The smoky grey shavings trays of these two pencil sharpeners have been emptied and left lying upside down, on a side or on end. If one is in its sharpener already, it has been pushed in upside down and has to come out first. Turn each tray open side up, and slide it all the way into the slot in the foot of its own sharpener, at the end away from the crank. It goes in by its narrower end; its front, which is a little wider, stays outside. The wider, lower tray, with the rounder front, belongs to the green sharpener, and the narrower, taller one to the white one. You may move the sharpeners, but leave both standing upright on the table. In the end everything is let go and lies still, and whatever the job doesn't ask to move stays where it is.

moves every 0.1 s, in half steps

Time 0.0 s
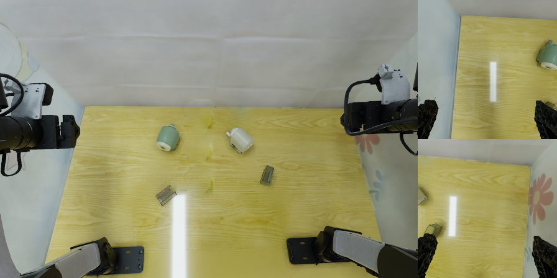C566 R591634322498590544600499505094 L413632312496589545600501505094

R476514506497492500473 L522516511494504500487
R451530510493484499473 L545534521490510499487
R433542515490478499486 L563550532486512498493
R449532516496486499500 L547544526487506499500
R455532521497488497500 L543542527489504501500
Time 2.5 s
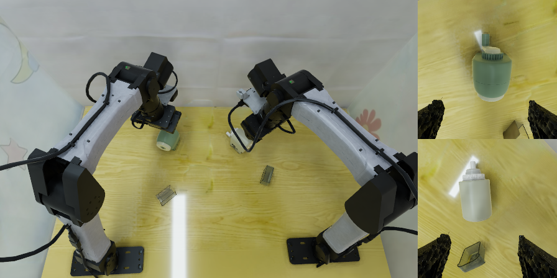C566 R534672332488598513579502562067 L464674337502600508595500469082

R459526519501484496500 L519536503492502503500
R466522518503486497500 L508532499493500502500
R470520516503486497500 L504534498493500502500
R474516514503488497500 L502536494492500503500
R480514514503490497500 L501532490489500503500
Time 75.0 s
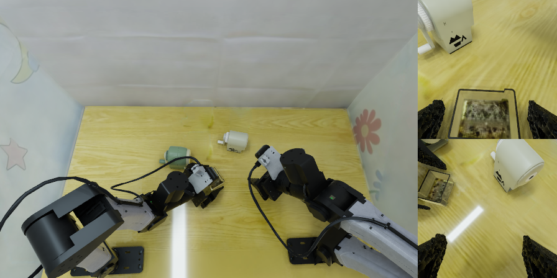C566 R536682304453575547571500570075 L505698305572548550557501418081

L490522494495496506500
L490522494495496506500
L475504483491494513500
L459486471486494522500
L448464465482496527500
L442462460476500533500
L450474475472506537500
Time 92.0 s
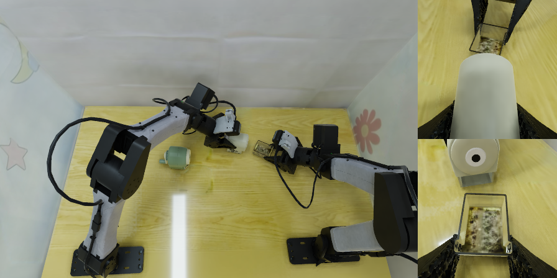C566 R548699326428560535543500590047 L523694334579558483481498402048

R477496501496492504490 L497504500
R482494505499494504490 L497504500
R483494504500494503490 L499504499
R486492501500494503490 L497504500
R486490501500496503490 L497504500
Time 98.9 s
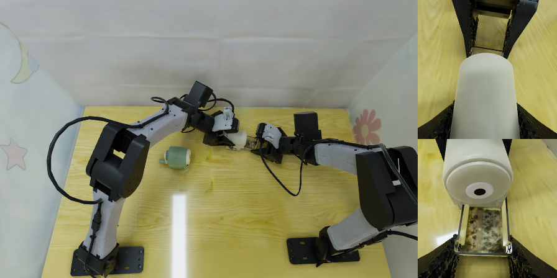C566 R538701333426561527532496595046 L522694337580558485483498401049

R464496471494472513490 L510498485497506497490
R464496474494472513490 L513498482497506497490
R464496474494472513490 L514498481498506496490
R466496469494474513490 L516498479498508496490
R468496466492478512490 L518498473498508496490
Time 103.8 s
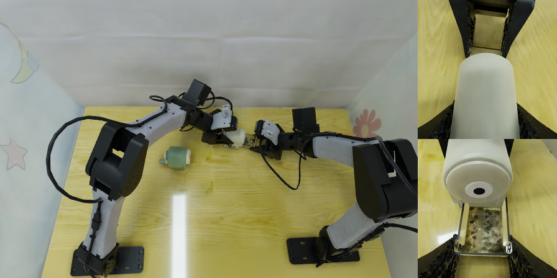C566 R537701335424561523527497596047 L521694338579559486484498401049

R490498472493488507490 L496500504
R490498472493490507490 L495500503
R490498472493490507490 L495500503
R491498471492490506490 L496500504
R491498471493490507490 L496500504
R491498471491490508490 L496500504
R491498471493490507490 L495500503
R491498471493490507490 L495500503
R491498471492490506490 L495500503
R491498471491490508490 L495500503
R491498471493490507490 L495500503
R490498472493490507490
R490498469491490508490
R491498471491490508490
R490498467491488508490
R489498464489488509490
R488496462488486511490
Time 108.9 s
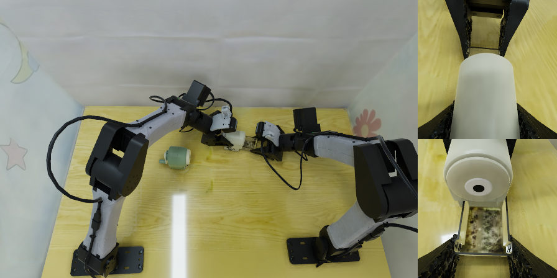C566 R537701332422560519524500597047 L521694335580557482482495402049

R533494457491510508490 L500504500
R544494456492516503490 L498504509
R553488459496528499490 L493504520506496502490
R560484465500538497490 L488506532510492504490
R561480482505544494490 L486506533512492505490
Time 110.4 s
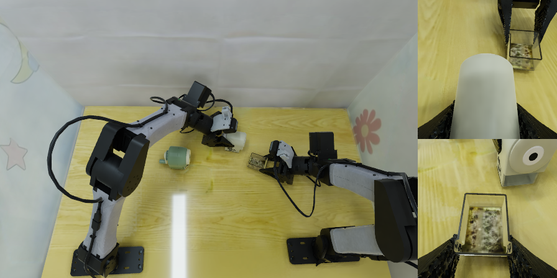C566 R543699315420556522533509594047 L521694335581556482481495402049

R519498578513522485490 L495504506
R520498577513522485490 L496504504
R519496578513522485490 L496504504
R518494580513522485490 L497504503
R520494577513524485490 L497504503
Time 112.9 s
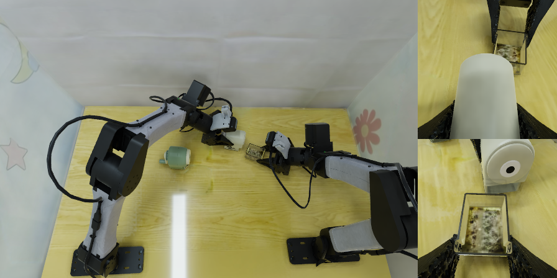C566 R542698323422557526536506593047 L521694337580557483483496402049

R518508522505510491490
R517506523506510490490
R517506523506510490490
R517506523506510490490
R519506527505514488490
R520508534506516487490
R521508537506516487490
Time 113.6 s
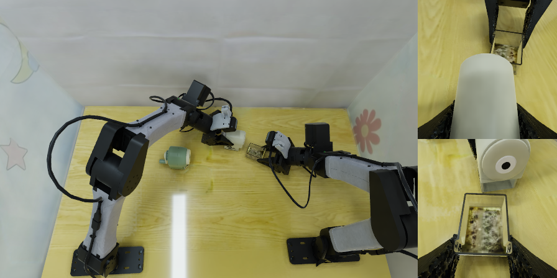C566 R543699324424559528538504593047 L521694337580557483483496402049

R519506539506516487490
R519506533505514488490
R517506532505514488490
R517506532505514488490
R517506532504514490490
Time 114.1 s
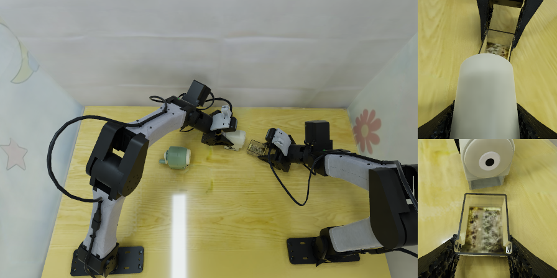C566 R544699327427561532541502591047 L521694337580557483482496402049

R517504532505514491490
R516504527505512491490
R514504523505512491490
R514502520504510493490
R512502519504510493490
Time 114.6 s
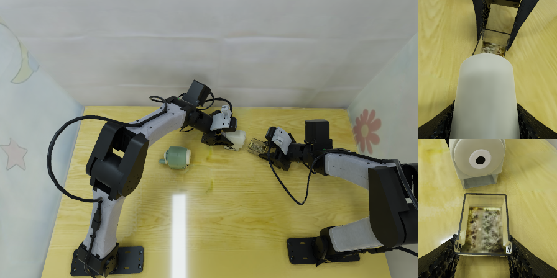C566 R545700328429562533543502590047 L521694337580557483482496402049

R512502519505508494490
R512502519505508494490
R511502518505508494490
R511502518505508494490
R511502518504508493490
R511502518502508494490
R512502516502508494490
R512504516502508494490
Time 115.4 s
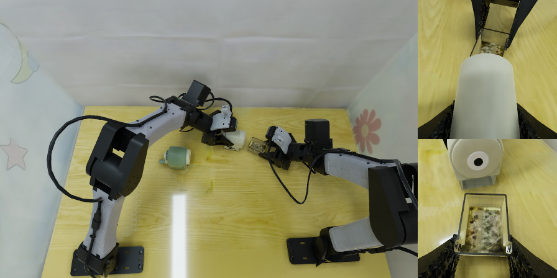C566 R545700329429562534544501590047 L521694337580557483482496402049

R511504515502508494490
R511504515502508494490
R511504515502508494490
R511504515502508494490
R511504515502508494490
R509502514502508494490
R509500511504506496490
R506498508
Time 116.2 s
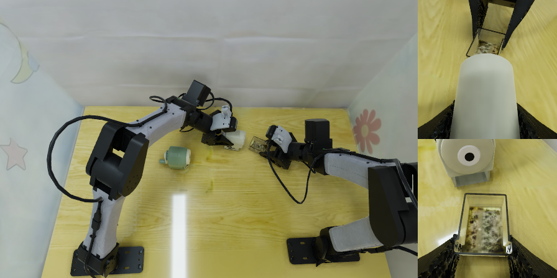C566 R546700330432563536546500589047 L521694337580557483482496402049

R503498505
R502498504
hold
hold
hold
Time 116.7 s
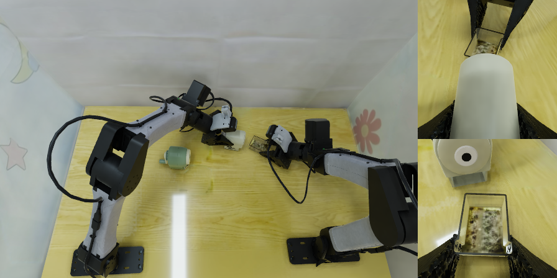C566 R546700331432563537547499588047 L521694337580557483482496402049

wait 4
R494500489497492503490
R488500481495488506490
R486500480493486507490
R482498476492482509490
R479500473491480510490
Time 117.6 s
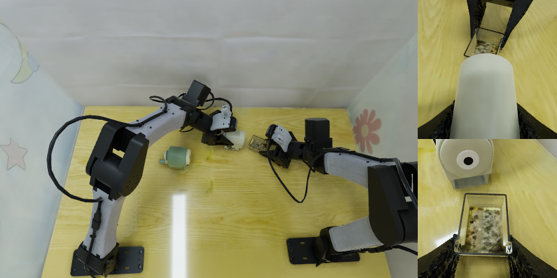C566 R545700331430562536545498589047 L521694337580557483482496402049

R480500471491482510490
R483502471491484510490
R486502474491486508490
R489502477491488508490
R493504483493492505490
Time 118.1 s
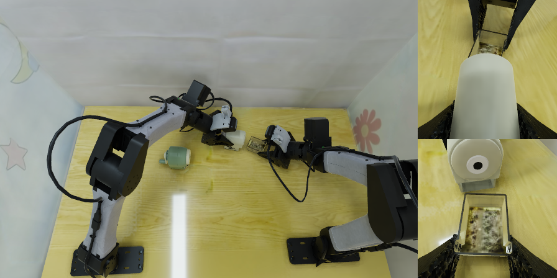C566 R544699330428561533541500591047 L521694337580557483482496402049

R495504490495496503490
R498504496496498502490
R498504496
R498504496
R497504495
R497502495
R498502496
R498502496
R498502496
R497502495
R497502495
R497502495
R497502495
R497502495
R497502495
R498502496
R498502496
R494504495496496502490
R490504496496496502490 L500504500
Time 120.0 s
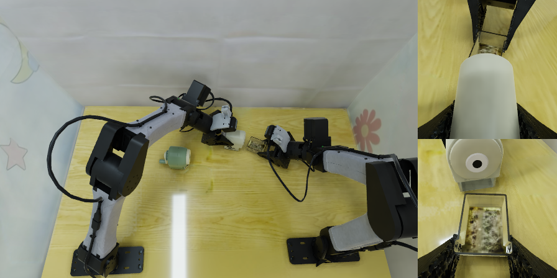C566 R544700330428561532541501591047 L521694337580557483482496402049

R487506497493494502490 L500504500
R484508497493494502490 L501504499
R480506496493492502490 L500504497
R478508491493492502490 L500504497
R478504494493492502490 L500504497
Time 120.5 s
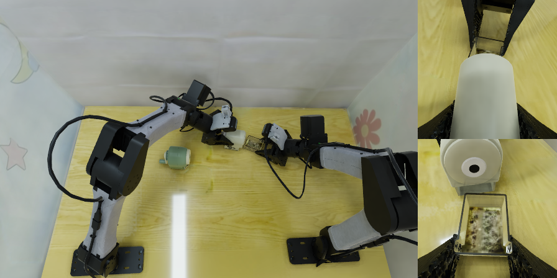C566 R542701331427562530539501592047 L521694337580557483482496402049

R478504494493494502490 L500504497
R484500497495494503490 L500504497
R488500495495496503490 L500504497
R491498495 L500504497
R491496495496498502490 L500504497
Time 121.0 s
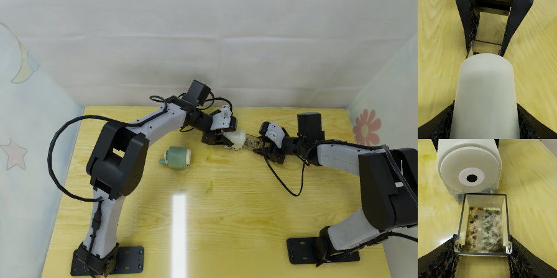C566 R540700333427561529538501593047 L521694337580557483482496402049

R490498494496496502490 L500504497
R487498491496496502490 L500504497
R484498488496494502490 L500504497
R481498488496494502490 L500504497
R482498487496494502490 L500504497
R482498487495494503490 L500504497
R481498486495494503490 L500504497
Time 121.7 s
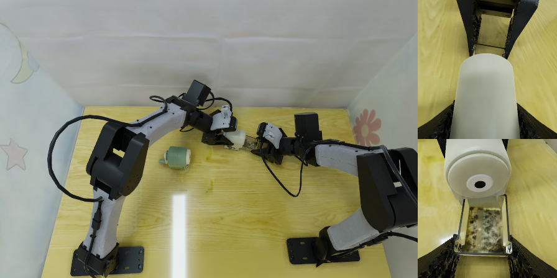C566 R538700332426561528536501593047 L521694337580557483482496402049

R481498486495492503490 L500504497
R476498482495490503490 L500504497
R472498478495486506490 L500504497
R470498476495484506490 L500504497
R469498475493480507490 L500504497
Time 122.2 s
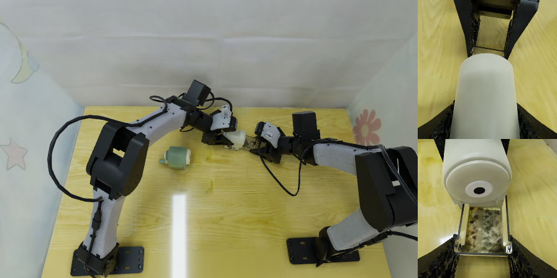C566 R537700333426562527535500594047 L521694337580557483482496402049

R469498475493478507490 L500504497
R469498478493476507490 L500504497
R472498475495478509490 L501504496
R473498473495480509490 L502504494
R476498470495482509490 L505504491
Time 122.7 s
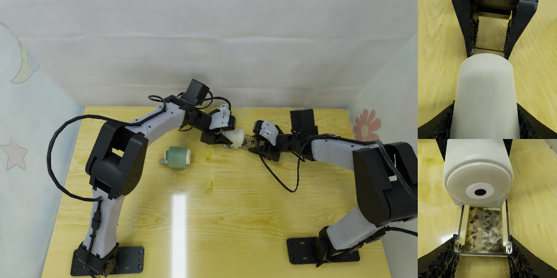C566 R536700334426562525532500595047 L520694338581557484483497401049

R476498470495484509490 L505504491
R476498470495484509490 L505504491
R476498470495484509490 L505504491
R476498470495484509490 L505504491
R476498470495484509490 L505504491
R476498470495484509490 L505504491
R477498472495484509490 L505504491
R477498472495486509490 L506504490
R477498472493486507490 L506504490
R478498470493486507490 L506504490
R478498470493486507490 L505504491
R481498461493486507490 L501504496500500500490
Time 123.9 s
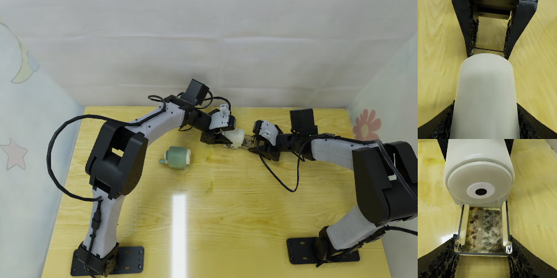C566 R536701334425562524531500595047 L520694338581557484483497401049

R483498453492486509490 L499504501
R483498447492486509490 L500504503
R485500441491486508490 L502504504
R491500444492490506490 L502504507
R492498442492490506490 L503504508
R492498442490490505490 L503504508
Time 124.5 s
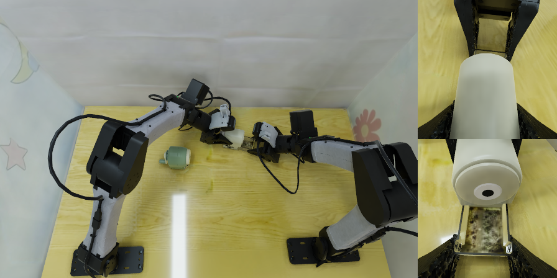C566 R535700332424561524530500596047 L520694338581557483481497402049

R491498444490490505490 L502504510
R490498445490488505490 L501504511
R487500446489488506490 L501504511
R484500451489488506490 L501504511
R482500457490486505490 L501504511
R479498463490486505490 L501504511
R477498469490486505490 L501504508
R477498469492486506490 L501504508
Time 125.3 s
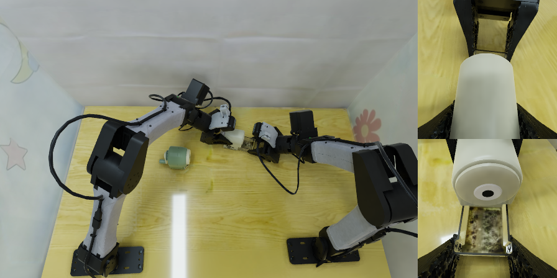C566 R535700332425561523529499596047 L520694337581556482480497402049

R479498473492486506490 L499504507
R480498477492488506490 L499504504
R479498481493488507490 L499504504
R482498484493490507490 L500504503
R485498481493490507490 L499506501
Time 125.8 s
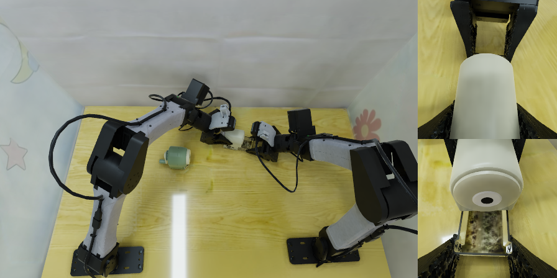C566 R534700333424561522527500596047 L520694337581556482480497402049

R486500480493492505490 L499506501
R489500479493492505490 L499506501500494503490
R489500479493492505490 L499506501500494503490
R489500479493492505490 L497506500500494503490
R489500479493492505490 L497506500
R490500478493494505490 L499506501500494503490
R490500478493494505490 L499506501500494503490
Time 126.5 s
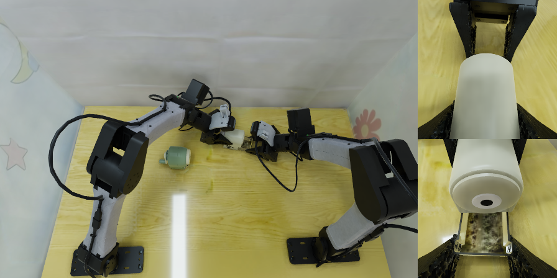C566 R533701333423561521527500596047 L520694337581556482480497402049

R490500478493494505490 L499506501500494503490
R490500478493494505490 L499506501500494503490
R490500478493494505490 L499506501500494503490
R490500478493494505490 L499506501499494504490
R492500479493494505490 L499506501499494504490
R488500495497490503490 L500502500499498501490
R485502511503486503490 L500500500500500500490
R477500511503486503490
R478500507501492501490
R490500505
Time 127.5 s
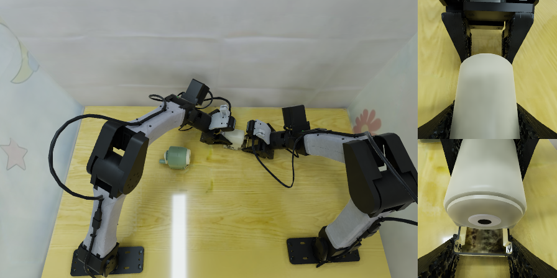C566 R530701334421559517520500598047 L520694337581556482480497402049

R497500503
R497500503499500499526
R499500501499500499526
R497500503499500499523
R511502515501506496500
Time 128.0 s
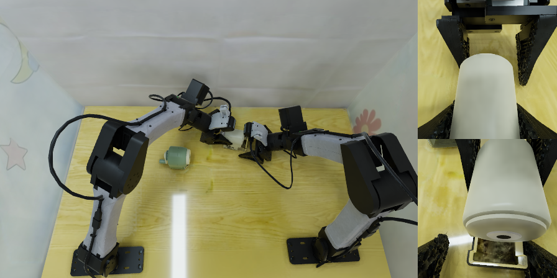C566 R527700331420558512516502599071 L520694337581556482480497402049

R517504520502508494500
R518504522502508494500
R542504516503510497500
R567504509503510500500
R587504502501510501500
R603508495500512503500
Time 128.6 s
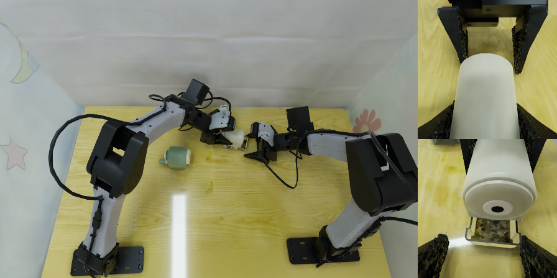C566 R533700331418555513517502598071 L520694337581556482480497402049

R578506494501510499500
R549502496503508497500
R527500500502506494500
R523498504502508494500
R524500506501508493460
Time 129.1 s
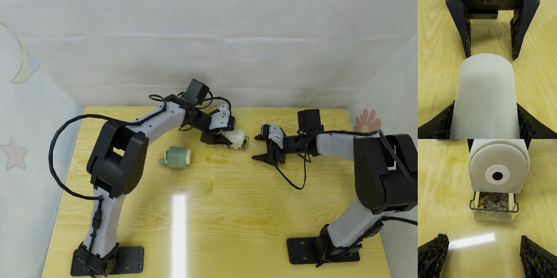C566 R538701330416553513517503598062 L520694337581556482481497402049

R525500508501510493460
R525500508502510491470
R525500508502510491490
R525500508502510491495
R525500508502510491500
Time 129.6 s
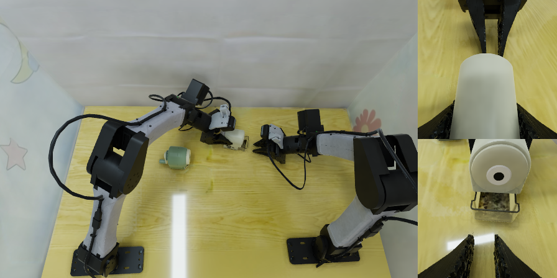C566 R538701330416553513517503598023 L520694337581556482481497402049

R526500510502510491500
R526500510502510491500
R509500514502510491500
R492502515502510491500
R477502520502510491500
R473502527502512491500
R477506538504516490500
R479508545505520488500
